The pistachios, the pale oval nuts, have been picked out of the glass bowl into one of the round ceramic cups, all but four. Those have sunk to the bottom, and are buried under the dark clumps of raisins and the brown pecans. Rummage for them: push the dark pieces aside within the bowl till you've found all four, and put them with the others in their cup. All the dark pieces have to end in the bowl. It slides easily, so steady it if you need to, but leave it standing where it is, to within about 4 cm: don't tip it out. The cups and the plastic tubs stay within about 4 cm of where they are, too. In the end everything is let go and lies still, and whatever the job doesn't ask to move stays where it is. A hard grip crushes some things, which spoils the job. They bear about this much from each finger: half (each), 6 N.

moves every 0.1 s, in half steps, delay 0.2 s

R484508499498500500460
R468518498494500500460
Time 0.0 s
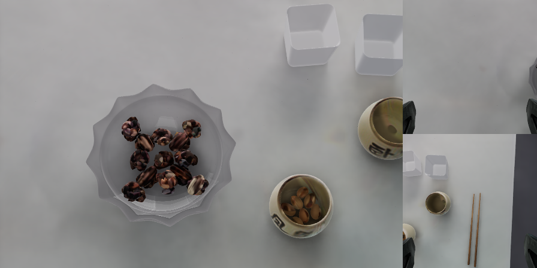C571 R580616299500588548600501500098 L418617302499589546600501499098

R446528500492500499460
R436530501492502499460
R450522502496506498460
R452522502496508498471
R444526504494508496487
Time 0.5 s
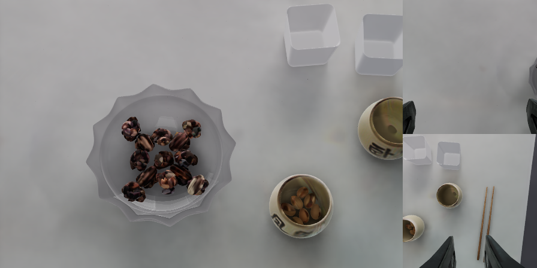C571 R571622299497591542600502504029 L418617302499589546600501499098

R434532505492508497500
R455524509496510498500
R457528509494510498500
R447530510494508496500
R433538511492506497500
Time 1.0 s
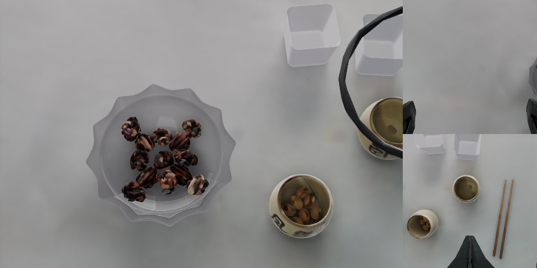C571 R557628298498594535600501505000 L418617302499589546600501499098

R451530512494508498500
R453528510494508498500
R443528510496506498500
R429536511494504498500
R447528512496506498500
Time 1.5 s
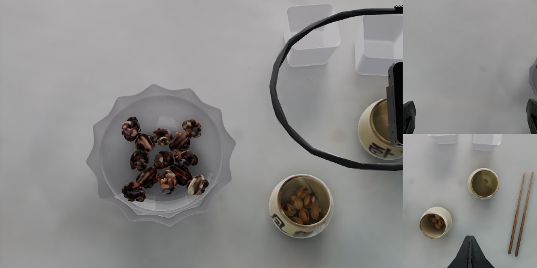C571 R545635299499596528600500505000 L418617302499589546600501499098

R447526512494506498500
R439526513496506498500
R423528516494504500500
R439512519
R437508521502504504500
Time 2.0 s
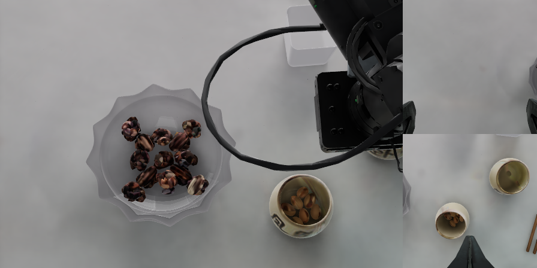C571 R533645298501598518600498505000 L418617302499589546600501499098

R429510519500504506500
R415520520496502504500
R431516517
R429518513496502506500
R423518514497502508500
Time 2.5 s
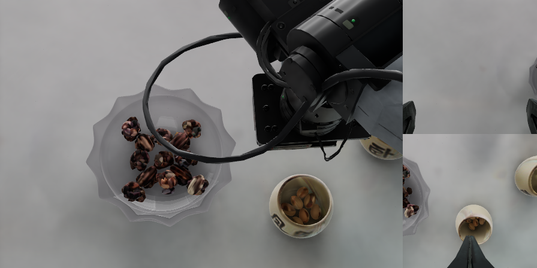C571 R522651300503599513600496505000 L418617302499589546600501499098

R411526513495500508500
R428522509494500506500
R428522509494502506500
R429520511495502508500
R427524510494500506500
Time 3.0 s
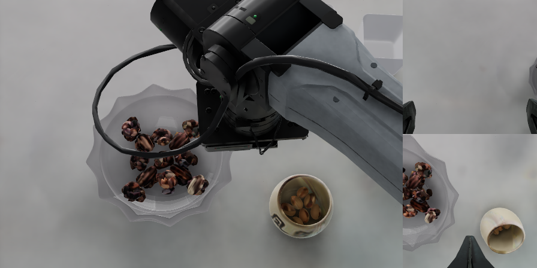C571 R508659301504600505600496505000 L418617302499589546600501499098

R436526505492500505500
R444518504494500506500
R454510505496500506500
R458506505498500506500
R462504505
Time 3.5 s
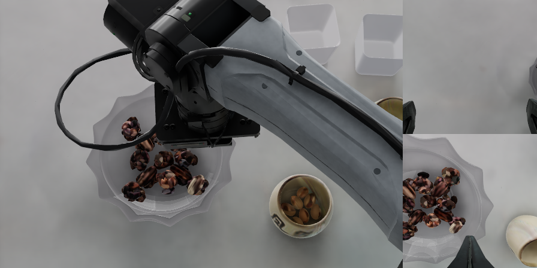C571 R498666303503600501600497505000 L418617302499589546600501499098

R466504503498500504500
R470502502
R470502504
R470504502498500504500
R472502502
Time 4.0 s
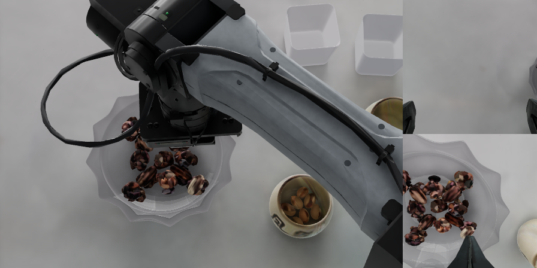C571 R494668303503600499600497505000 L418617302499589546600501499098

R478498502
R482496501
R482492501
R484492501
R484492501
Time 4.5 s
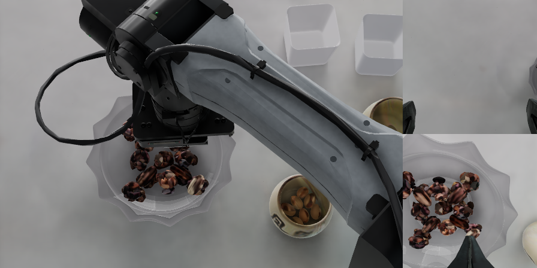C571 R492670304503600498600497505000 L418617302499589546600501499098

R488496501
R492500501
hold
hold
hold
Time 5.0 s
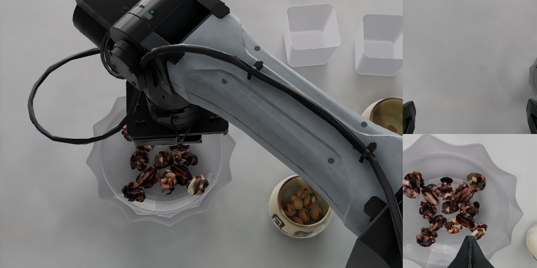C571 R490669304501600499600499505000 L418617302499589546600501499098

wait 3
R486506495500498500500
R473514492500496500500
R469528490
R475536490500496500500
R482536495500496500500
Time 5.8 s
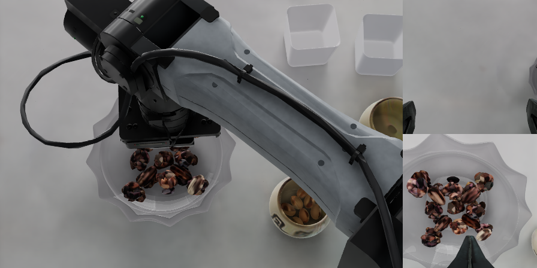C571 R488670303501600498600499507000 L418617302499589546600501499098

R492530495
R502536494
R506538496496498496500
R508538495496498494500
R508536495496498494500
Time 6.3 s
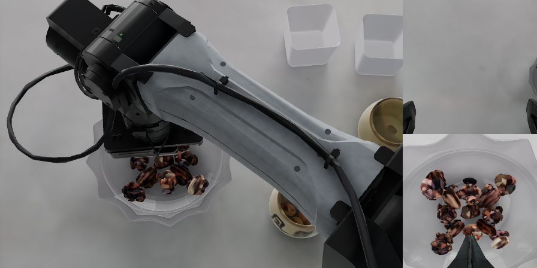C571 R483674303500600500600500509000 L418617302499589546600501499098

R508536495
R508536495
R508528495
R510524495
R510520495
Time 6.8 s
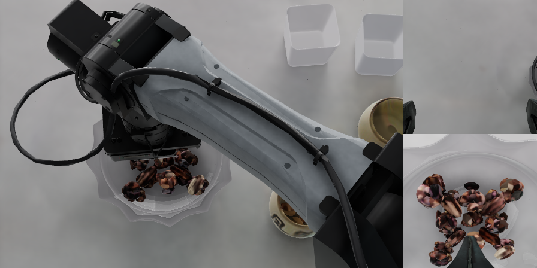C571 R483678303500600499600500509000 L418617302499589546600501499098

R510518495
R510518495
R510518495
R508512495
R504506498
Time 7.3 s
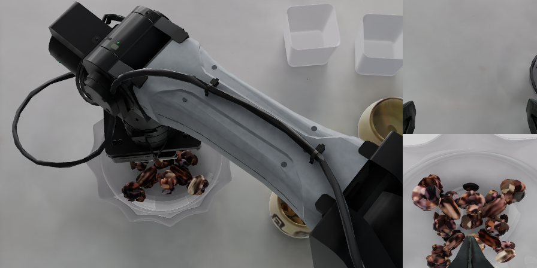C571 R483679303501600499600499509000 L418617302499589546600501499098

hold
hold
hold
R500504498
R500508494
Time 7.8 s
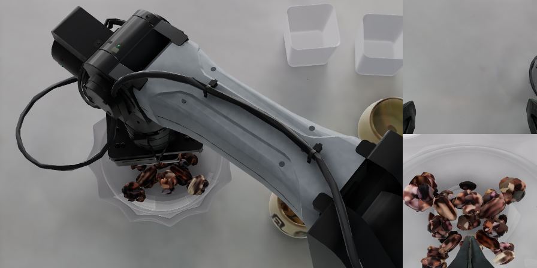C571 R484680302502600498600498509000 L418617302499589546600501499098

R502514494
R500516494
R498514496
R498512496
R498510496
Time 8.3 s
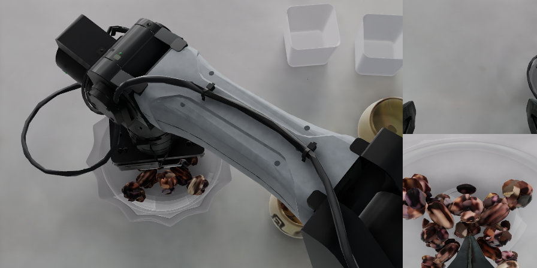C571 R484684301502600497600498509000 L418617302499589546600501499098

R498510498
R496510498
R494514500
R498514498
R498514496
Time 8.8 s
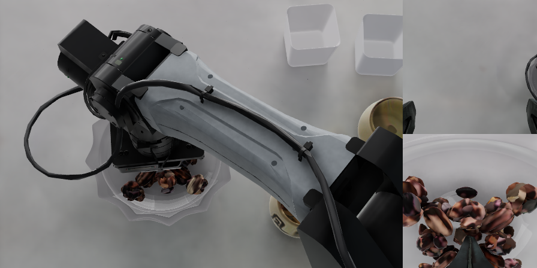C571 R484686302502600498600498509000 L418617302499589546600501499098

R500514496
R500514496
R500514496
R500514496
R500514496
R500514496
R500514496
R500514496
R500514496
R502514496
R502514494
R502504494
R502494494
R498496500
R492496505
R492500505
R492502505
R494500504
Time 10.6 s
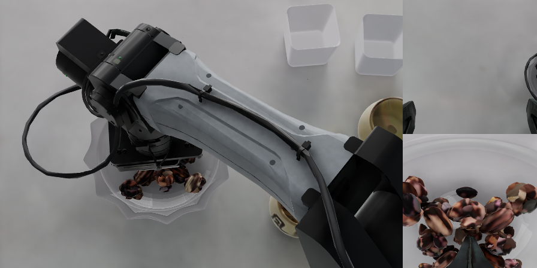C571 R484686302502600498600499509000 L418617302499589546600501499098

R492498505
R492498505500500500540
R494498504500500500540
R494498502500500500540
R492496503500500502540
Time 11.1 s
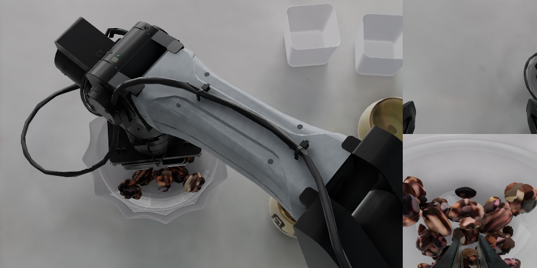C571 R484686302502600498600498509016 L418617302499589546600501499098

R494492504502500502531
R496496504502500500512
R496496504
R496498504
hold
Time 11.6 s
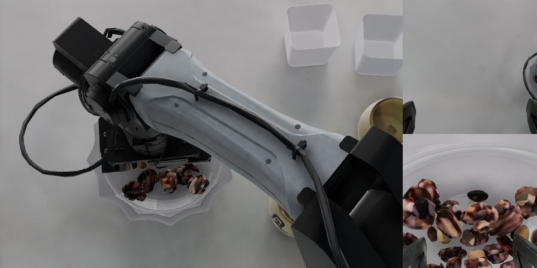C571 R483686302502600497600498510078 L418617302499589546600501499098

hold
R494494506502500502495
R489490511504500504495
R491480509
R494468506
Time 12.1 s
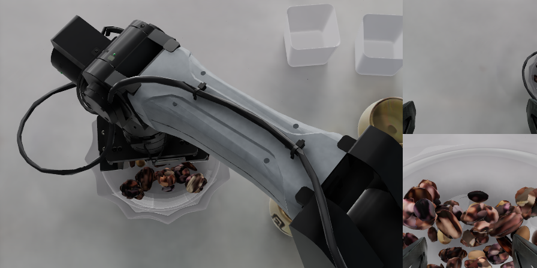C571 R482686303501600498600499510075 L418617302499589546600501499098

R494454506504500504460
R496444504502500504460
R500438506504500504464
R506440506504500504482
R528454500502500502492
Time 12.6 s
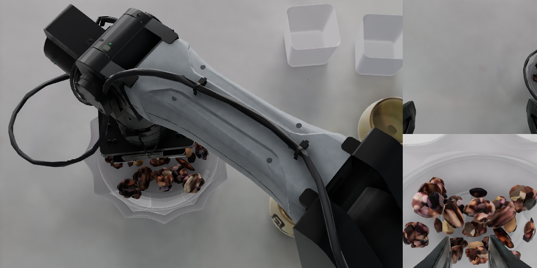C571 R481681304501600498600499510030 L418617302499589546600501499098

R544462499
R548464496
R540470501504500506500
R529478506507502508500
R526486502504502506500
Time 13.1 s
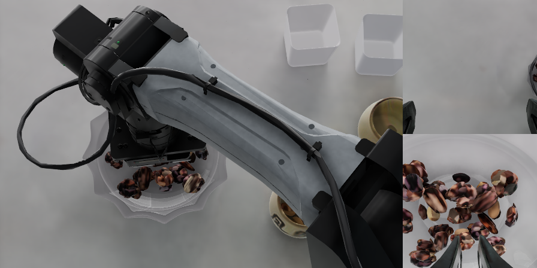C571 R486679301504600496599497511018 L418617302499589546600501499098

R522486500504502504500
R518480505504502506500
R513478509506502506500
R511478509506502506500
R509480509506502506500
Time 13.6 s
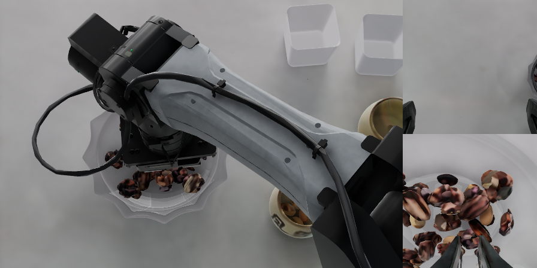C571 R488683301504600495599496511018 L418617302499589546600501499098

R511484509504502506500
R513482507504502504500
R513480507
R513480507
R513478507
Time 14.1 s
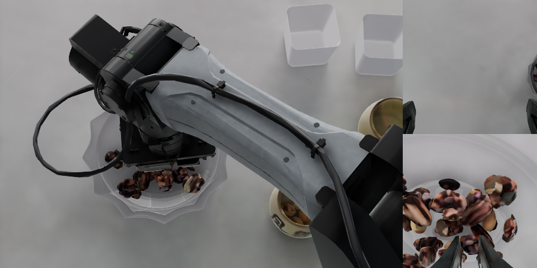C571 R488684301503600496599497511018 L418617302499589546600501499098

R513478507
R513478507
R511478507504502504500
R506478506504500504500
R500482504
R500492502
hold
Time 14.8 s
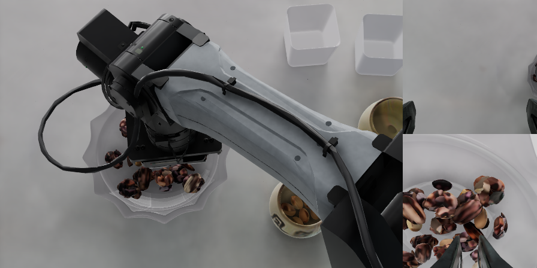C571 R489683302502600496599498510018 L418617302499589546600501499098

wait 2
R494496506502500502500
R491492511504500504500
R485482511
R481472509
R465458511
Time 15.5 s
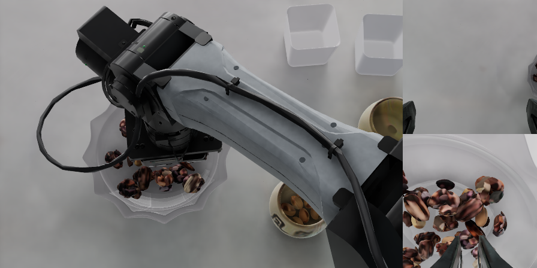C571 R489682302501600498599499511018 L418617302499589546600501499098

R454454507
R442476502
R437510491
R453530483493502492500
R467544484493504492500
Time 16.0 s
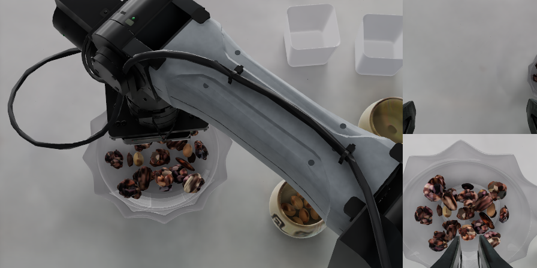C571 R483670306497600502599503511018 L418617302499589546600501499098

R475546492496504494500
R479548492496504494500
R479544492496502496500
R479544492
R483544491496502494500
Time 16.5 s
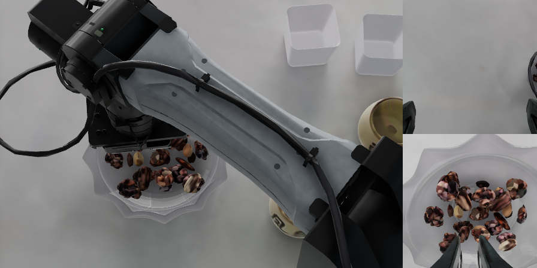C571 R479674304499600500599501511018 L418617302499589546600501499098

R487550489493502492500
R487554489493502492500
R487552491494502494500
R489548491496502494500
R493546486493502492500
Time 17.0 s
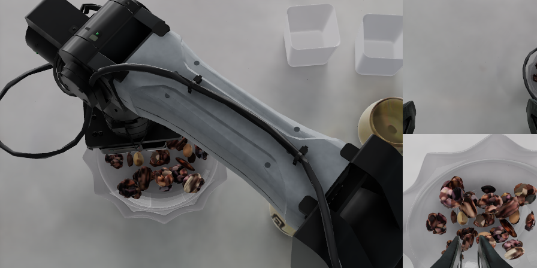C571 R478676305499600500599501511018 L418617302499589546600501499098

R495544484493502492500
R495542484493502492500
R495542484493502492500
R495538484493500492500
R497534486493500492500
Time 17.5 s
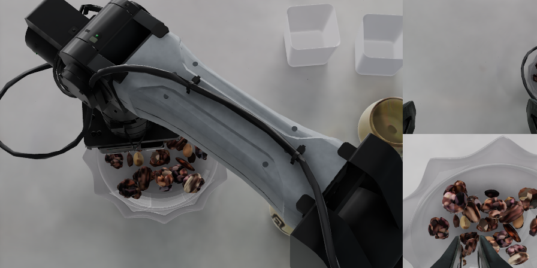C571 R477677305498600501599502510018 L418617302499589546600501499098

R497522492496500496500
R500506498
hold
hold
R500496500
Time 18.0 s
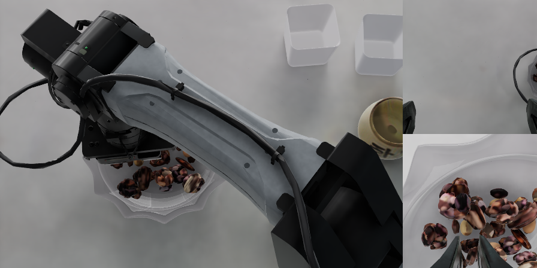C571 R477683303502600498599498510018 L418617302499589546600501499098

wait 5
R498496500
R498496500
R498496500
R496500496
R495504492
R493506488
R493500488
R491494493
R494490494
R496488496
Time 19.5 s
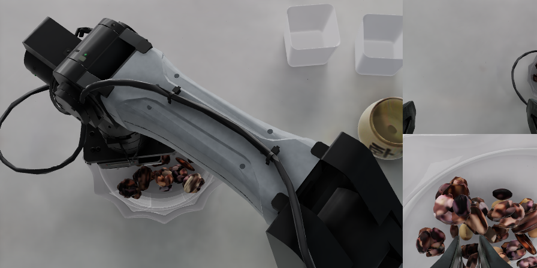C571 R477685302503600497599498510018 L418617302499589546600501499098

R496488496
R494488498
R494488498
R494488498
R496488500
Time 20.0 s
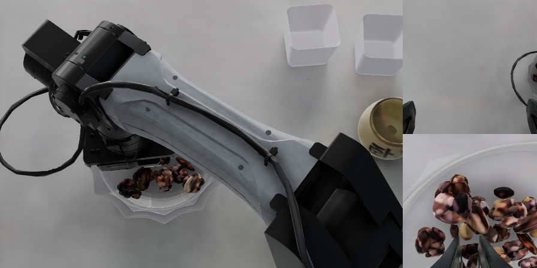C571 R477685302503600497599497510018 L418617302499589546600501499098

R498488500
R500494502
hold
hold
hold
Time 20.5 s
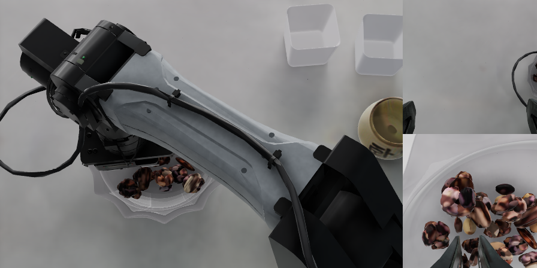C571 R476684302502600498599499510018 L418617302499589546600501499098

R502508498
R502514498
R504512496
R504510498
R502512498
R502508498
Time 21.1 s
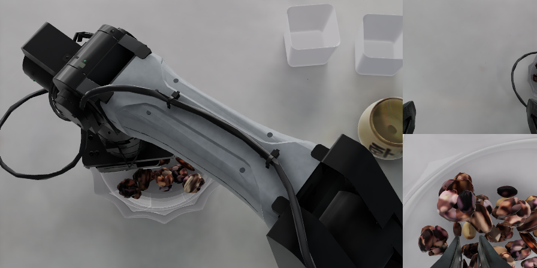C571 R476686301502600498599499510018 L418617302499589546600501499098

R500510498
R498512500
R498512500
R502512498
R502512498
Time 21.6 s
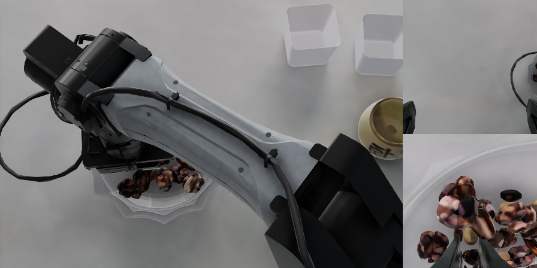C571 R476687302501600499599499510018 L418617302499589546600501499098

R502510498
R502510498
R502510498
R502510498
R502510498
R502510498
R502510498
R502510498
R502510498
R502508498
R502508498
R500500500
R500494500
R502496498
R504498498
R506500496
R508502495
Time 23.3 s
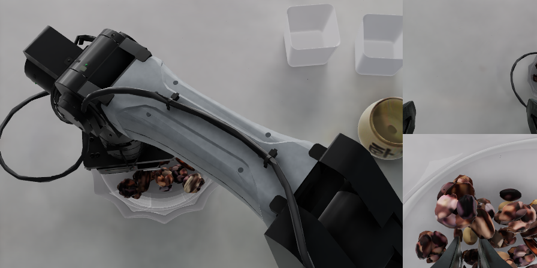C571 R476687301501600498599499510017 L418617302499589546600501499098

R508506495
R506508496
R506512498
R506510498
R506510498
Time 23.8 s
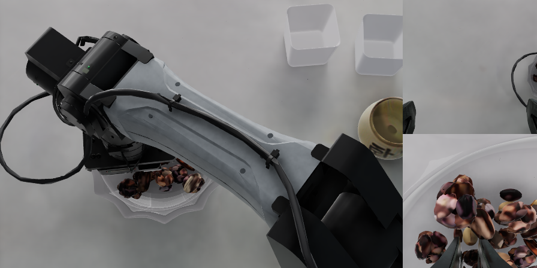C571 R476687301501600499599500510017 L418617302499589546600501499098

R506510498
R506510498
R506510498
R506510498
R506510498
R506510498
R506510498
R506510498
R506510498
R506510498
R506510498
R506510496498500496495
R506510498498500496495
R506510498498500496495
R506510496498500496495
R506510496498500496495
R506510498498500496495
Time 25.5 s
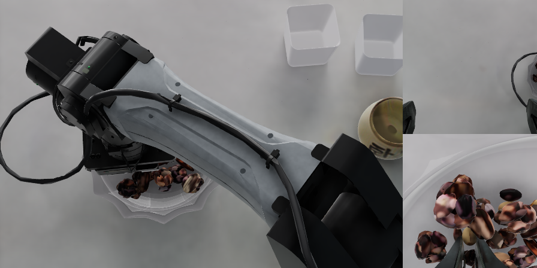C571 R476687301500600499599500510013 L418617302499589546600501499098

R506510498498500496495
R506514496498500496495
R504514496
R506516496
R506514498
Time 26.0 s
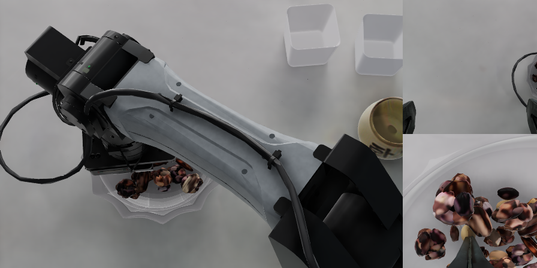C571 R476687301500600499599500510000 L418617302499589546600501499098

R506514498
R504514498
R504514498
R504514498
R504514498
R504514498
R504514498
R504514498
R504514498
R504514498
R504514498
R504514498
R504514498
R504514498
R504514498498500496517
R504514498498500496517
R504514498498500496511
hold
R500496502
R500496502
